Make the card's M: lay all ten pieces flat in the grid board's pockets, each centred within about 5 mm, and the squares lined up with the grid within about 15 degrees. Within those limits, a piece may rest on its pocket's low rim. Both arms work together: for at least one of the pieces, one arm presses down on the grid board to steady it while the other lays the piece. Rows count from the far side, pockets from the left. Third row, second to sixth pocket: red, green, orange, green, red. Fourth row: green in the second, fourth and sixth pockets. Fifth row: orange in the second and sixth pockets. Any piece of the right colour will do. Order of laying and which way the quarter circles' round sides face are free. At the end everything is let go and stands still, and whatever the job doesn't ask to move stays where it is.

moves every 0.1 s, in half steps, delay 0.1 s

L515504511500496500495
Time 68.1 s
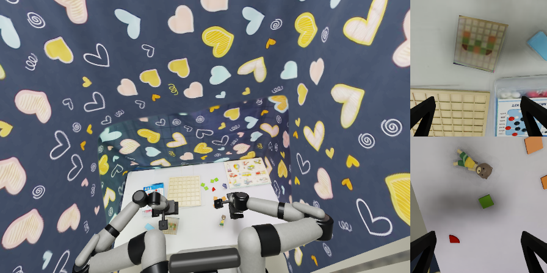C547 R535762351499600497492503600089e595675305 L445762346500600500401500489088e393707281

L530510523500494500495
L543512534500490498492
L545510540502490498494e520514542
Re492478503 L546510542502490498492e520504546
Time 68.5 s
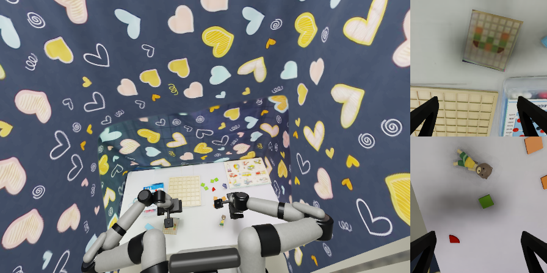C547 R535762351499600497492503600089e595674305 L453765350500600499401500485079e396712285

Re490476505 L542506546502490500493
R497494508 L542506546502488500492
R493494507 L549512536500490498493e527512540
R500504496 L547514536500490498492e524498544
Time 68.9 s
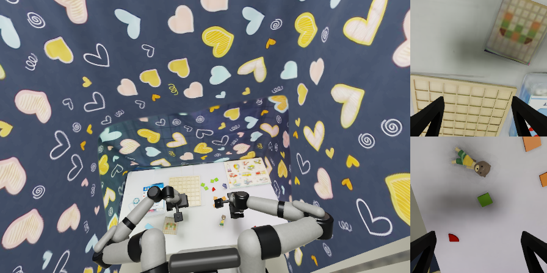C547 R536761351500600498493502600089e594672305 L461768357500600499402500478067e401715293

R500504496 L542508544502490500493
Re490480503 L544508544502490498492
Re490478503 L549514536500492498494e531502541
R502496504 L547516534500490500492e528490543
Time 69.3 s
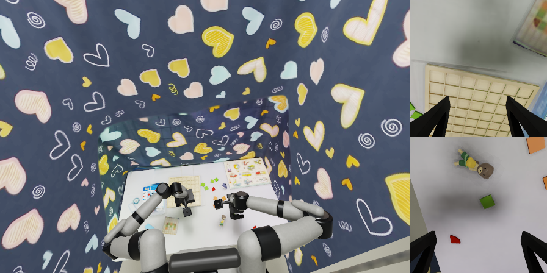C547 R536762350500600496493504600089e594671306 L470771364500600499404500472056e407717301

R500498504 L545508542502490500493
R515512489500500500495 L546506544502490498492
R532522483500500500495 L549516536500490498494
R550528478498502498492e507478470 L547518532500490500492e534484543
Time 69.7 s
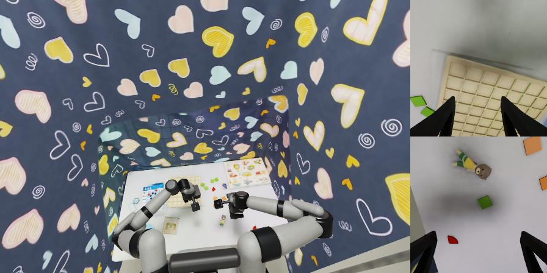C547 R537763350499600498491502600084e594669304 L479773372500600501406500465045e414717309

R556530481500504498492e505476470 L547516534500490500494e534472545
R556528485502504498492 L545508542502492500500
R553526487502504498492 L546506546502490498500
R556530483502502498492 L551512537500490498500e545488538
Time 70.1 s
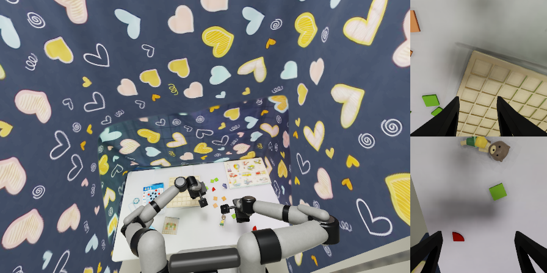C547 R547769346499600498491502600070e595667298 L489777379499600500409499458039e423715317

R556534477500502498492 L547516534500490498500e545478538
R556534477500504498492 L545512538502490500500
R556534479500504498492 L549510540500490498500
R554536477500502498492 L553514535500492498500
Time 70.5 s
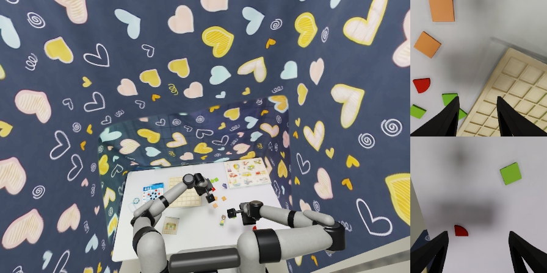C547 R554775343499600499491501600060e597666295 L496780385499600500412499453039e432714323

R554536475500502498492 L551514537500490498500e558484531
R550532476500504500492 L547512534500490498500e556478529
R546528480500504500492 L538508529500492498500
R539524485500502498492 L536504523502494498500
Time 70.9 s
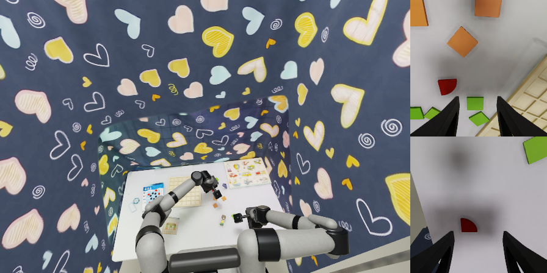C547 R563781339499600499491501600047e598666292 L504783391499600499415499448039e442712327

R531520487500502498492 L526508520502494498500
R523516488500502500494 L521508518e531486513
R521514488 L515506515500496498500e527482512
R521512490 L511502511
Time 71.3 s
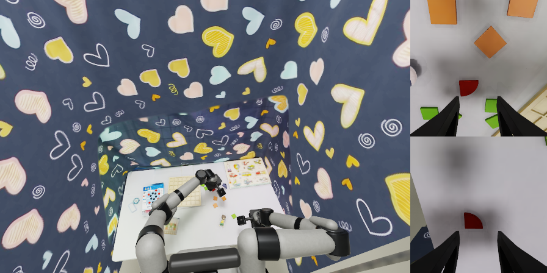C547 R566784338500600500491500600039e598667291 L508784395499600500416499445039e448711329

R519510490 L515502507500496498500
R515506491 L510504505
R513508493 L502508502
R510510495 L498510502
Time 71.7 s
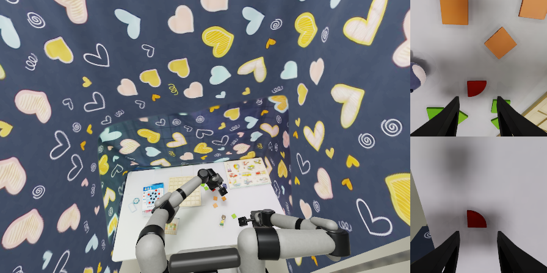C547 R568785337500600499491501600039e598667291 L510784395499600500417499444039e451710330

R508512497 L498512502e508490505
R504512498 L500514502e510490505
R502508498 L500508502
R502506496 L504500502
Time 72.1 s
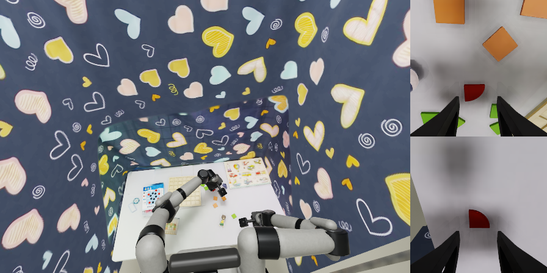C547 R569787336500600499492501600039e598668292 L509787395499600500417499444039e452709331

R504502498
R504502498
R504502498
R504502498
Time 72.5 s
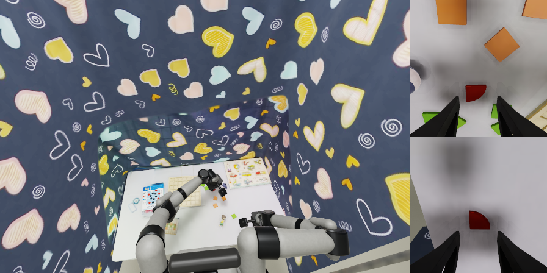C547 R569787336500600499492501600039e598668292 L510787395499600500417499444039e452709331

hold
hold
hold
hold
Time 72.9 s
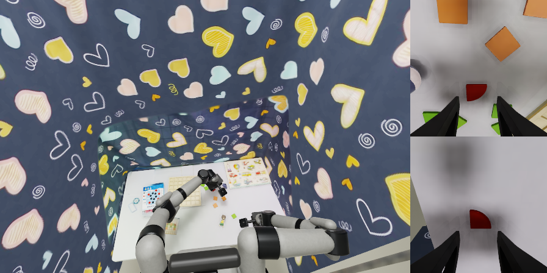C547 R569788336500600499492501600039e598668292 L510787396499600500417500444039e452709331

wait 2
R500506502 L500508500
R500514504 L500516500498502500500
R498518504 L502522498
R496520500500498500500 L504522498
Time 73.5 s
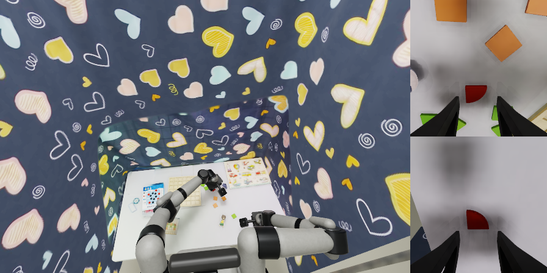C547 R569789336500600499492501600039e598669293 L509789396499600500417499444039e453709331

R498516502 L506520497
R500514502 L502516496
R502508502500500500495 L500510498500502500495
R502504502500500500495 L502506496500502500495
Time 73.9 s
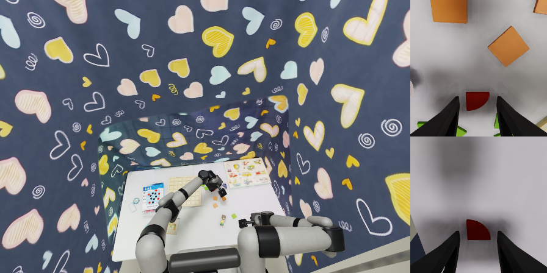C547 R569792336500600499491501600037e598671295 L510791396499600500417499444037e455710331

R502502502500500500492 L500506496500500500492
R500502500500500500492 L500504498500500500492
R500496500500500500492 L500498496500500500492
R500488500500500500492 L500492498500500500492
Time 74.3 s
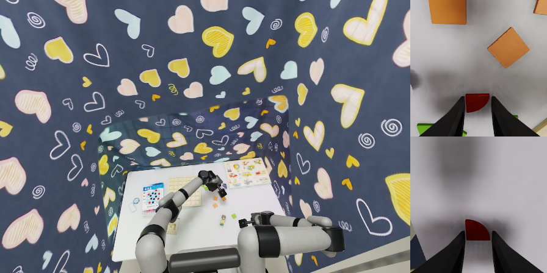C547 R569792337500600499492501600025e598670294 L510791396499600500417500445025e455710331

R502470500500500498492 L502478498500502500492
R502454500500500498492 L496474498498500502492
R504464502500500498495 L476470502500490502492
R508486501500500498495 L459472504502480502495
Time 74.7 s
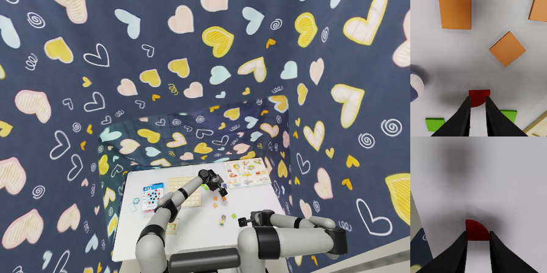C547 R568786338500600500491500600022e598668292 L510785396501600500419501441011e450709330

R506498497500500500506 L437484505500474502500
R505500494 L429492504498472504500
R507500495 L429494504498472504500
R507500495 L435492504500474502500
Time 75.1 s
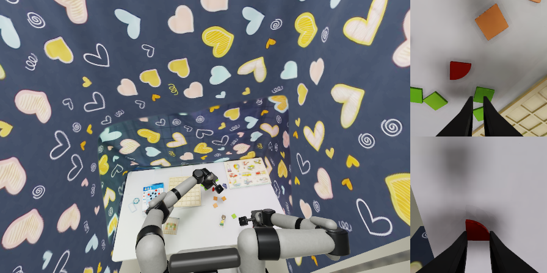C547 R569786338500600500491500600022e598667292 L499784397500600500430500428010e443709329

R504500496 L435494504500474502500
L433498504500472502500
L433500504500472502500e465486491
L435498504500472500500e467484491
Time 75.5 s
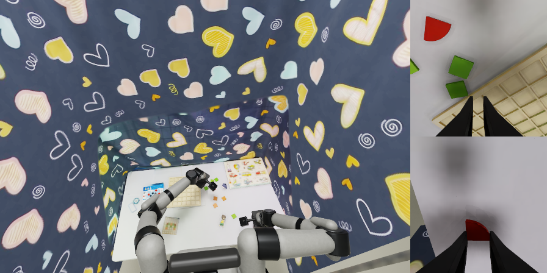C547 R569786337500600500492500600022e598667291 L488783398500600499445500416010e435708327

L435496506500472502500
L437498507500472500500
L439500505500474500500
L437500507500472500500
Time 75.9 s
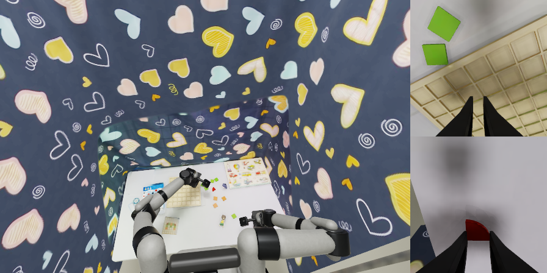C547 R569786337500600500491500600022e598667291 L475782400500600500462500408010e430706325

L438506503500472500500
L440508503500472500500
L440508501498472500500
L442508501498472498500
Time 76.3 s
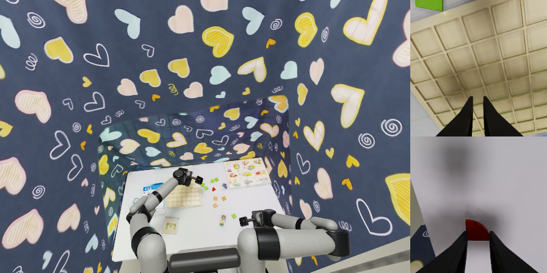C547 R569786337500600500491500600022e598667291 L462783401500600500482500402010e425706322

L444510503500472500500
L448514499500476500500
L460512499498482500500
L464514497498484500500
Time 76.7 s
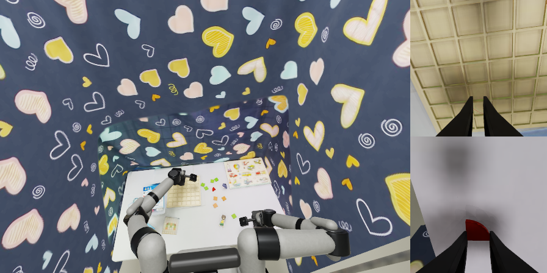C547 R569786337500600500491500600022e598667291 L455784402500600500495500400010e424707321

L472512498498486500500
L478512498498490500500
L480512498498490500500
L486510499500492500500
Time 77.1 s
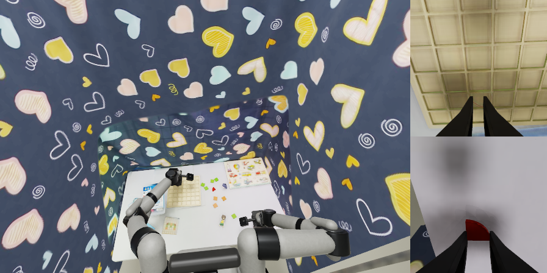C547 R569786337500600500491500600022e598667291 L450786402500600500503500400010e423707321

L492508497
L496510496
L496512496
L496514496
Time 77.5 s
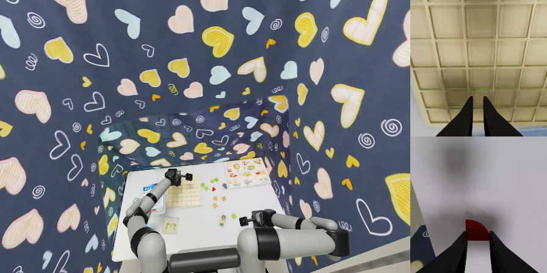C547 R569786337500600500491500600022e598667291 L449787402499600500504500400010e423708321

L496514498
L498510498
L500504500
hold
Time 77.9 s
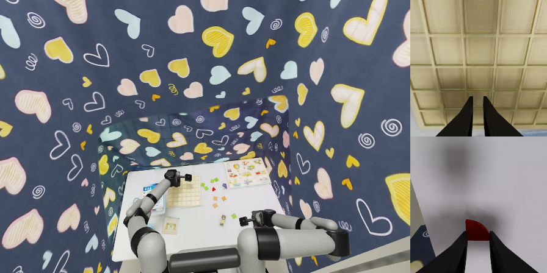C547 R569786337500600500491500600022e598667291 L448789402499600499506499400010e423708321

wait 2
L514494497500506500500
L528484496500514500500
L547480494500522500508
L553480495500526500508
L554480497500526500509
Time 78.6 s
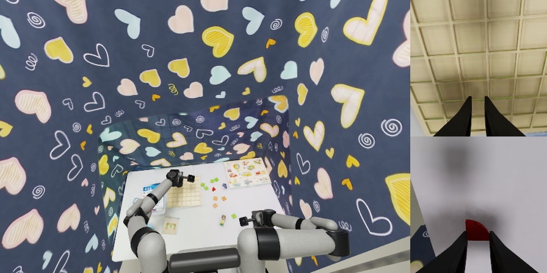C547 R569786337500600500491500600022e598667291 L455787401500600500494500400017e424708321

L559482495500528500505
L563486493500528500507
L561488493500528500505
L561488493500528500507
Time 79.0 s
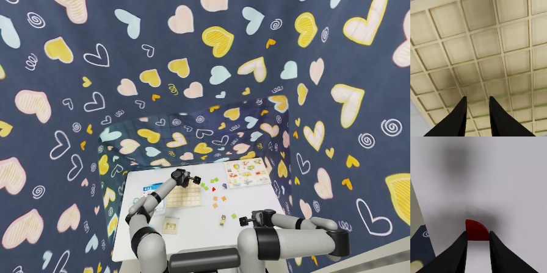C547 R569786337500600500491500600022e598667291 L467785400500600500474500403026e427707323

L561488493500526502505
L561490493500526502507
L561492493500528500505
L557496495500526500507
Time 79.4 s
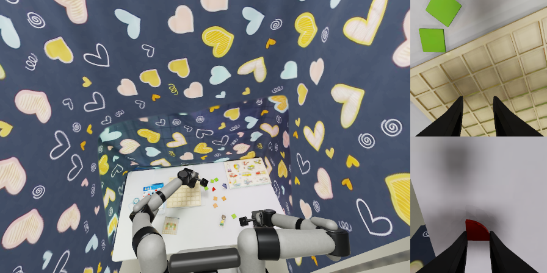C547 R569786337500600500491500600022e598667291 L478783399501600500459500409033e430707325

L553498495500526502505
L555500493500526502500
L557498491500526502500
L555500493500526502500
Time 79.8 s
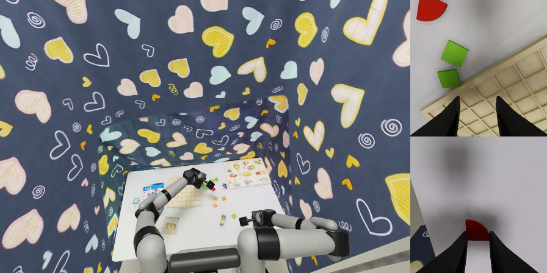C547 R569786337500600500491500600022e598667291 L489783398501600500444501417037e436707327

L555500493500526502500
L557502493500526502500
L557504493500526502500
L553506493500526502500
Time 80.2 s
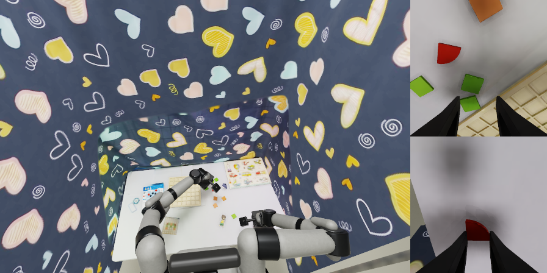C547 R569786337500600500491500600022e598667291 L500784397500600500430500429037e443707329

L547506494500522502500
L537504495500516502500
L528504496500512500500
L522504498500510500500
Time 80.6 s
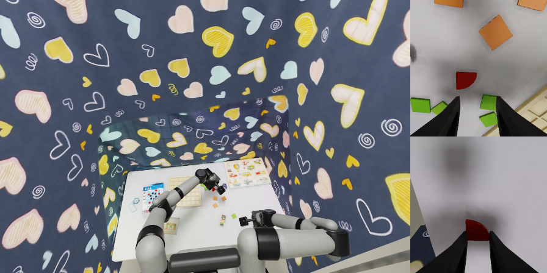C547 R569786337500600500491500600022e598667291 L507785396499600500421499438037e449707331

L516506499500510500500
L514504499500508500500
L514502499
L508506499
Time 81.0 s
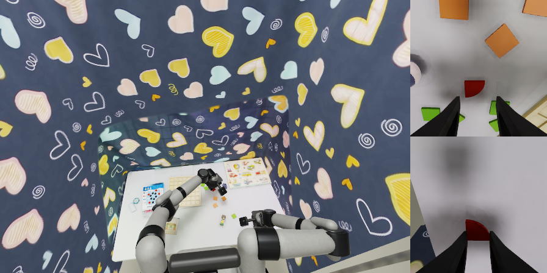C547 R569786337500600500491500600022e598667291 L510786396499600500419499442037e452707331

L504510498
L498512498
L498512500
L500506500
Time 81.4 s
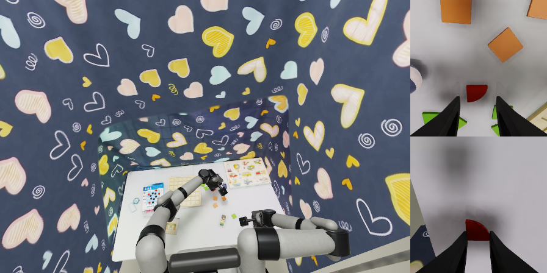C547 R569786337500600500491500600022e598667291 L510788396499600500418499442037e453708331

hold
hold
hold
L504514496500502500500
L504528496
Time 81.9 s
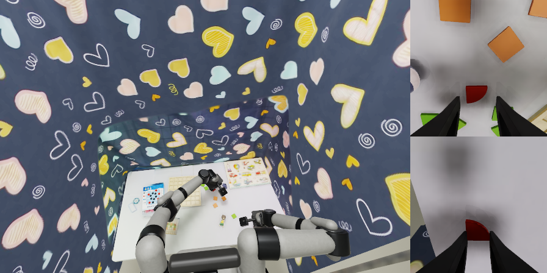C547 R569786337500600500491500600022e598667291 L510788396499600500418499442037e454708331

L504528496
L500518498
L502506500500502498495
L500504498500502500495
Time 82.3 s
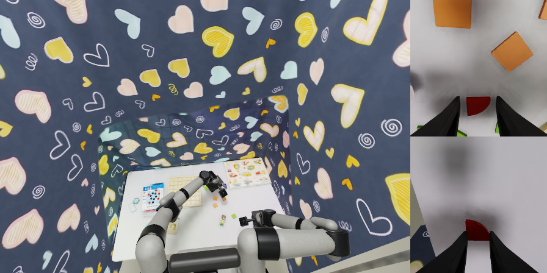C547 R569786337500600500491500600022e598667291 L511792396499600500418500443036e456709331

L498504498500500500492
L498504498500500500492
L498498498500500500492
L500492498500498500492
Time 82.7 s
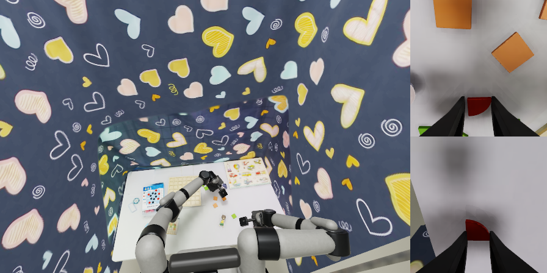C547 R569786337500600500491500600022e598667291 L511792396499600500417500444024e455709331

L502472498500500500492
L496456498500500502492
L492466503502500502495
L492484505502500502495
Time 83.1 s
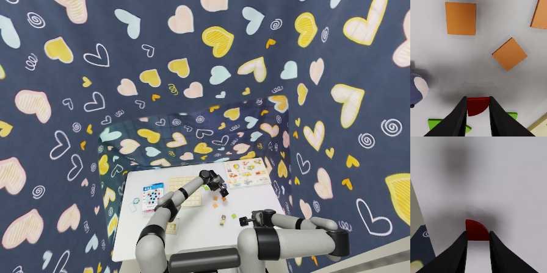C547 R569786337500600500491500600022e598667291 L512786396501600501417501444023e453708331

L492500499500498502506
L492502497
L494502497
L496500498
